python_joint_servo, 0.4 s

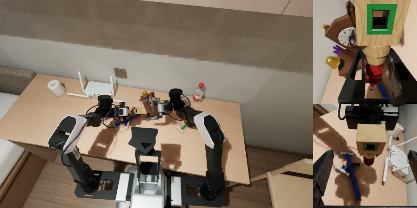R joints 32 117 -80 -17 65 -57, 337 39 228, -14 98 -11, 83 18 54, 90. L joints -15 96 -49 -22 -46 62, 347 107 192, 35 -87 -34, -84 -13 -53, 26. Camera -130 -29 989, 56 2 -83, 5 -100 2
right.servo_j([0.553, 2.037, -1.402, -0.299, 1.136, -1.002])
right.gripper.move(0.090)
left.servo_j([-0.261, 1.682, -0.855, -0.380, -0.798, 1.081])
left.gripper.move(0.026)

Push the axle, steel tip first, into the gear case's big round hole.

right.servo_j([0.629, 2.072, -1.388, -0.436, 1.010, -0.913])
right.gripper.move(0.055)
left.gripper.move(0.000)
